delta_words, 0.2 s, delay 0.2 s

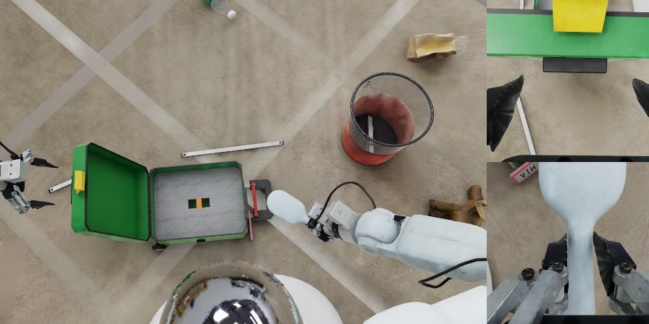R 187 1250 221, -38 89 24, 53 0 85, 22. L -458 1047 274, 62 78 5, 9 -1 -100, 92. Camera 1425, 0 95 30, 100 0 0

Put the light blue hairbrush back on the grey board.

R left 150 up 4 away 5 tipaway 1 ccw 19 close 14 L right 0 open 1
